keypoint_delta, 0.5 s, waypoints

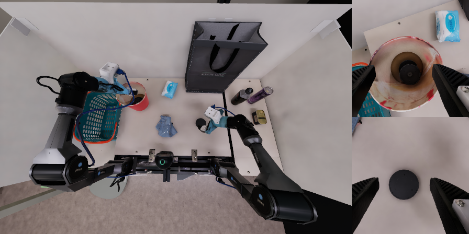R 181 618 160, -40 87 28, 59 1 81, 85. L -272 479 306, 17 87 46, 93 1 -36, 93. Camera 690, 0 96 28, 100 0 0

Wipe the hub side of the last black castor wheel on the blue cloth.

R498548496497500496503500504 L541489477522490485514514487
